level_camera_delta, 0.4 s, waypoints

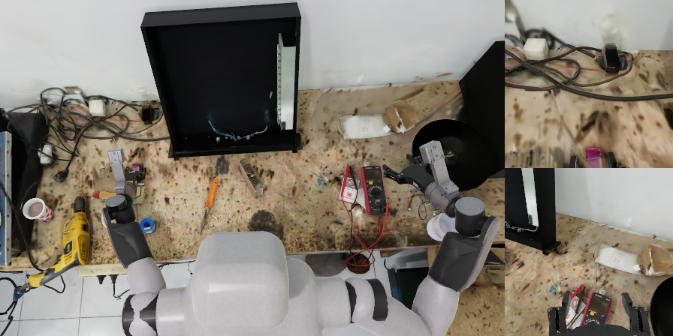R 398 1029 403, -34 59 73, 91 1 41, 70. L -444 1296 492, -11 65 75, 99 1 13, 44. Camera 1312, -1 93 36, 100 2 0

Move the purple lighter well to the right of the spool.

L500500500500500500495
